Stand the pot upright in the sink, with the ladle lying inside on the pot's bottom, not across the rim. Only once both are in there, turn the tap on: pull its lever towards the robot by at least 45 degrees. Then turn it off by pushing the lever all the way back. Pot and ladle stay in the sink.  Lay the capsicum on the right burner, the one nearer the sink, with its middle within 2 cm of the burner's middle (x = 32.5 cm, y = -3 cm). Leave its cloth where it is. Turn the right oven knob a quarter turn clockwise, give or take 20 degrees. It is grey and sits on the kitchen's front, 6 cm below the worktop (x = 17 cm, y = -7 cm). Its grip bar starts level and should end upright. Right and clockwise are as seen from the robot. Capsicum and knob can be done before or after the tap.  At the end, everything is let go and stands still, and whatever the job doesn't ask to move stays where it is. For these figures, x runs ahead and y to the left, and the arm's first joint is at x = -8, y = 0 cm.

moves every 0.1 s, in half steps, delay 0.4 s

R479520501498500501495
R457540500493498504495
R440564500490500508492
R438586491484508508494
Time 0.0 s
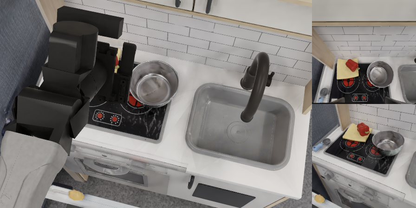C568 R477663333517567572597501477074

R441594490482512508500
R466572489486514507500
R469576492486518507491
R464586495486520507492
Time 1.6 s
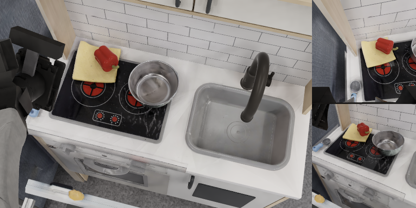C568 R441693340515574565593512465034

R492560484490514500500
R493556486490514500500
R496552484490512498500
R496550484490512498500
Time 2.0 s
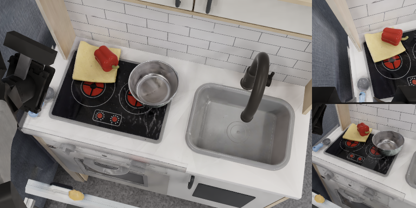C568 R434700341517576562590515458030

R495544488492510498500
R496542491494510499500
R498536491496510499500
R502530490496510499500
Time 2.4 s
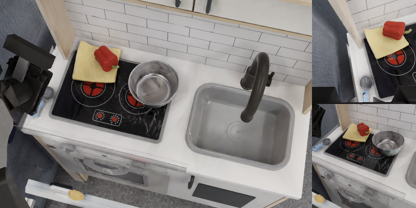C568 R432703342518577561588516454030

R505530489494508499500
R505532487493506496500
R505532487493504496500
R506532485493504494500
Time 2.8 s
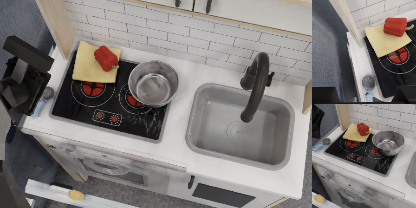C568 R430704343519577561585518451030

R506530485493504494500
R506528485493502496500
R508522485493502496500
R507516489
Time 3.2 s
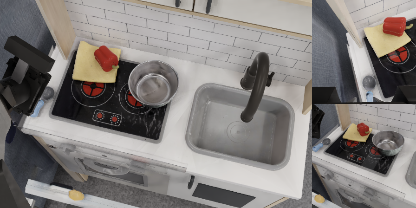C568 R430705343519577561584519450030

R503508495
R503504497
R501502496
hold
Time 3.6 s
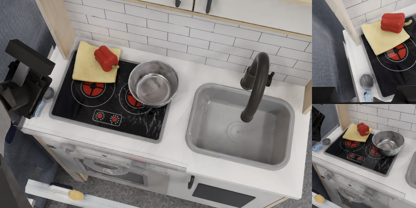C568 R431708342521578559584516448030

hold
hold
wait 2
R501518496498500500494
R501532494496502499494
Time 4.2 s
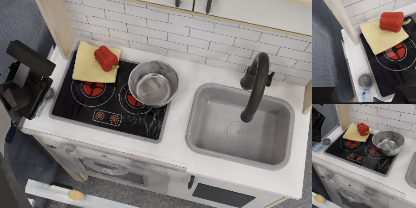C568 R431708341522578559584516448030

R499532496
R498528501
R494520509
R496520509
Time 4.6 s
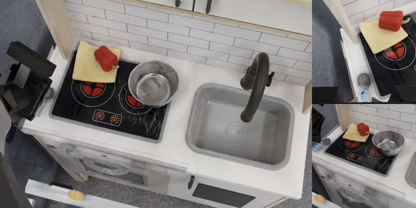C568 R431710340522579558584514448024

R497514505
R497512505502502500500
R499514506
R496514507504504501500
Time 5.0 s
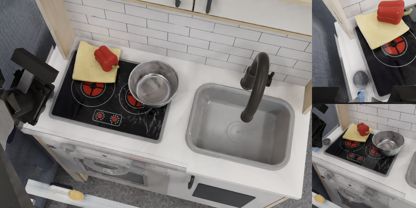C568 R431715340523580556584513447024

R496512507
R495506511506502501500
R494498515507502504500
R497496512505502503500
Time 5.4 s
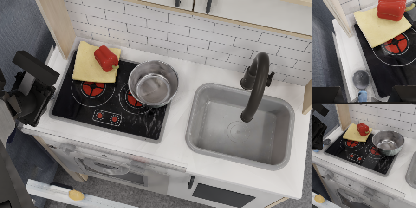C568 R431718340524580556583513446024

R498496508
R498498508
R498498508
R498498508
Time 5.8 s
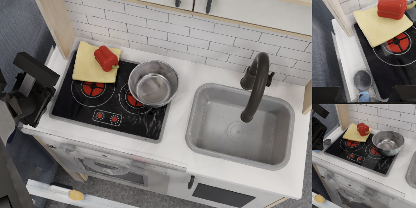C568 R431719340524579556583514446024

R498498508
R499498506
R499498504
hold
hold
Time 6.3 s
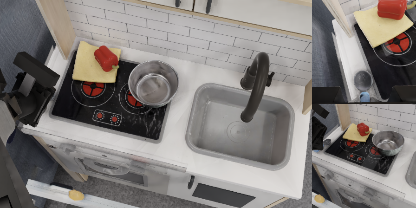C568 R431719341524579557583515446024

hold
R500498502502500500493
R500498502502500500493
R502500500500500500490
R502500499500500500490
R500500498500500498491
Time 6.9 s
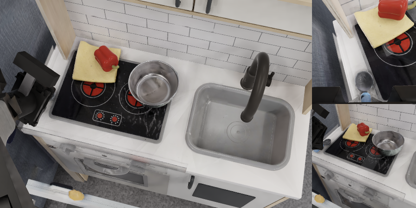C568 R431719341523578557582515446021

R500500498500500498491
R502500499500500500495
R500500500500500500495
R500500498500500500495
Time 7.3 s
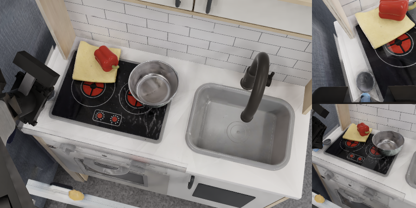C568 R430718341523578558582516446014

hold
hold
hold
R499470504506500499490
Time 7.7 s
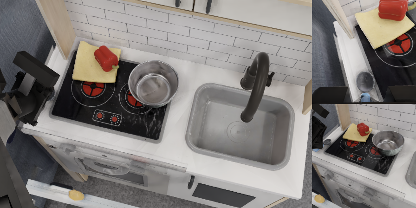C568 R431718341523578558582516446014

R498440508512500501490
R502406509516500500490
R501376513523500499490
R520382517521500497490
R536394521519500497490
R559424519513500497490
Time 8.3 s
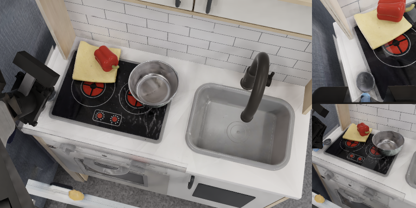C568 R432715340525577558582515445014

R580446518507502496490
R583462512
R578476509500492500490
R575482506500488502490
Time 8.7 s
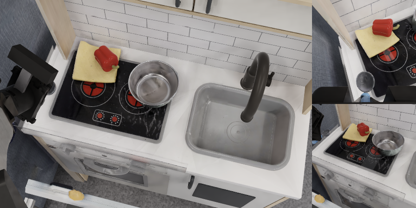C568 R437703340527573563581518444014

R573486505500484502490
R547486503500484502490
R546484505500482502490
R555482509501482502490
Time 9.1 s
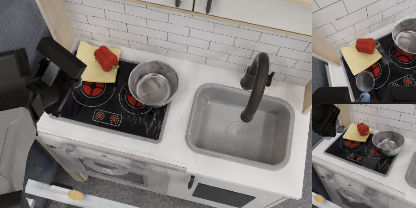C568 R451701342531572562579517441014

R571480511503482503490
R549482510504482501490
R544484515502480500490
R551484519502478500490
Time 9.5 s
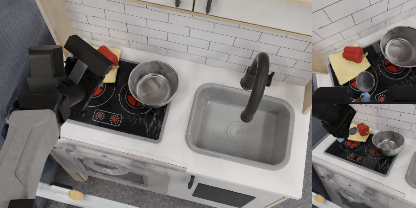C568 R463701342529574560579516442014

R570486523501480502490
R553480527504482501490
R547476534508480500490
R547476536511480498490
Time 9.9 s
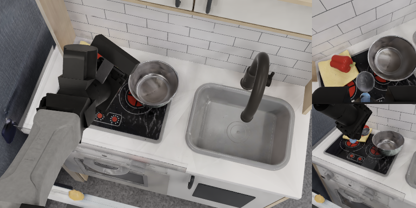C568 R475702341526575560581517444014

R553480536511482498490
R548482532509484498490
R536478531509484498490
R529474534511484498490
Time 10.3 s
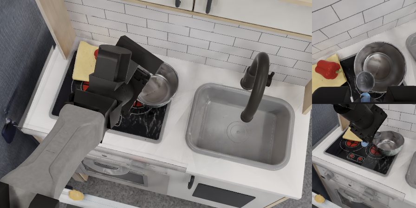C568 R484703342524577560583517446014

R526472535511484497490
R526472535511486497490
R525472533511486497490
R523472532511488497490
